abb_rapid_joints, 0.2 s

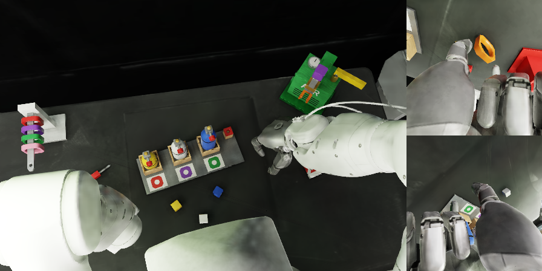R joints 139 -19 -83 108 -49 -14 1, 388 -186 100, -28 0 -96, -95 -14 28, 40, tips -55 -70 201, -52 -119 200, -27 -76 100, -7 -79 93, 14 -82 85. L joints 130 2 -87 116 43 -52 -18, 353 278 53, 0 2 -100, 24 97 1, 59, tips -53 61 198, -51 131 199, -26 77 98, -6 78 94, 16 80 88. Camera 170 25 1028, 32 -6 -94, -18 -98 0
T_ROB_R: MoveAbsJ [139.2,-19.1,-83.2,107.7,-48.9,-14.0,1.4], vmax, fine, tool0;
T_ROB_R: g_MoveTo 40.2;
T_ROB_R: Set_thumb [-55.1,-69.8,200.7];
T_ROB_R: Set_index [-51.6,-118.8,199.9];
T_ROB_R: Set_middle [-27.4,-76.0,99.8];
T_ROB_R: Set_ring [-7.0,-78.7,92.6];
T_ROB_R: Set_little [13.9,-82.0,84.5];
T_ROB_L: MoveAbsJ [130.2,1.8,-87.4,115.8,42.6,-51.9,-18.0], vmax, fine, tool0;
T_ROB_L: g_MoveTo 58.9;
T_ROB_L: Set_thumb [-53.0,61.3,198.2];
T_ROB_L: Set_index [-51.3,130.9,198.7];
T_ROB_L: Set_middle [-25.8,77.2,98.4];
T_ROB_L: Set_ring [-5.5,78.3,94.0];
T_ROB_L: Set_little [15.9,80.4,88.2];

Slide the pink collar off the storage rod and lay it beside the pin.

T_ROB_R: g_MoveTo 42.4;
T_ROB_R: Set_thumb [-55.0,-70.2,200.6];
T_ROB_R: Set_index [-51.3,-117.9,199.7];
T_ROB_R: Set_little [13.9,-81.9,84.6];
T_ROB_L: MoveAbsJ [130.2,1.3,-87.1,115.8,42.0,-52.2,-18.4], vmax, fine, tool0;
T_ROB_L: g_MoveTo 60.7;
T_ROB_L: Set_thumb [-52.9,61.6,198.2];
T_ROB_L: Set_index [-51.2,130.6,198.7];
T_ROB_L: Set_middle [-25.8,77.2,98.5];
